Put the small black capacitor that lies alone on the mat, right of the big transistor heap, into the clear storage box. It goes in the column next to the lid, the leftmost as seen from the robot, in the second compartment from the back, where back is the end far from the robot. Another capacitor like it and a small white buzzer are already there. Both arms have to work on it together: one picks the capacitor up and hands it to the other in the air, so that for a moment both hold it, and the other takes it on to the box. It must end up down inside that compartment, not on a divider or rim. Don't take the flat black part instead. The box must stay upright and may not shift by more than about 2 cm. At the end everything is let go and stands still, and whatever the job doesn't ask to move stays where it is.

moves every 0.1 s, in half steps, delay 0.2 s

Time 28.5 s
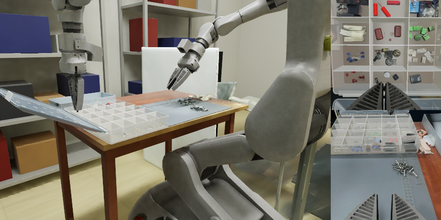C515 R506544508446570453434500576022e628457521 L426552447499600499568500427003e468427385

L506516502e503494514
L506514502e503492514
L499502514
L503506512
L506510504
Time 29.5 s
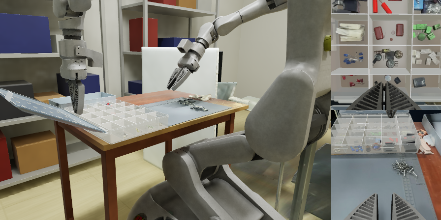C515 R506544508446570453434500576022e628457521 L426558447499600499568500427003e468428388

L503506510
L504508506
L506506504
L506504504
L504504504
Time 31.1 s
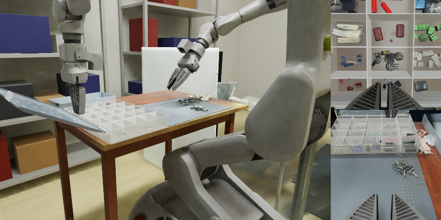C515 R506544508446570453434500576022e628457521 L426560448499600500568501427011e468428390

L502488500
L502476500
L498468500
L494466498
L492466498
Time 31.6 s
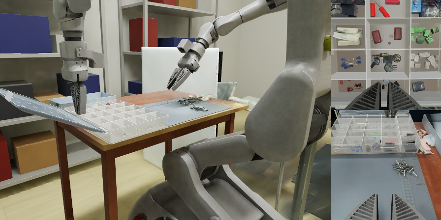C515 R506544508446570453434500576022e628457521 L427557448501600500567500426011e469427389

L492468496
L492468494e506470500
L490468495e508468502
L490462509
L494466506
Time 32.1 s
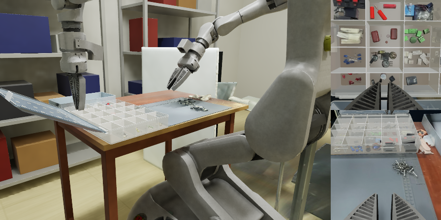C515 R506544508446570453434500576022e628457521 L427550447501600500568499427011e469422387

L498468498
L496468498
L494480496
L494492494e504486504
L496498494e504488506
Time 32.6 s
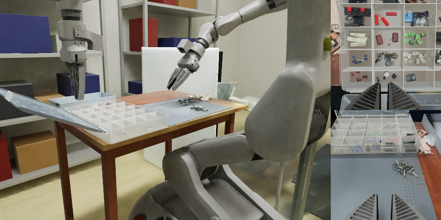C515 R506544508446570453434500576022e628457521 L427543449500600501567500426011e470418387

L494494504
L494496502
L496498500
L496498500
hold
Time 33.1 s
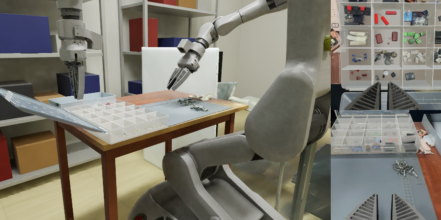C515 R506544508446570453434500576022e628457521 L427542448500600500568500427011e471416387

hold
hold
hold
hold
hold
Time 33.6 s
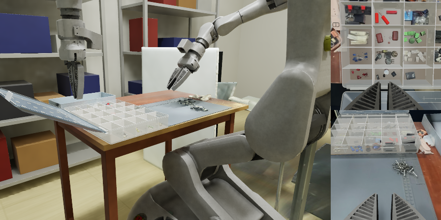C515 R506544508446570453434500576022e628457521 L427542448500600500568500427011e471416387

hold
hold
hold
hold
hold
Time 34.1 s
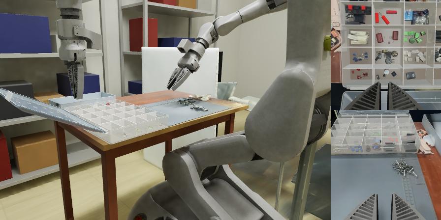C515 R506544508446570453434500576022e628457521 L426542448500600500568500426011e471416387

hold
hold
hold
hold
hold
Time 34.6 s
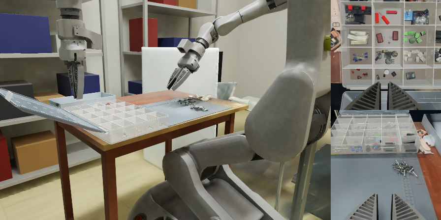C515 R506544508446570453434500576022e628457521 L426542448500600500568500427011e471416387

done
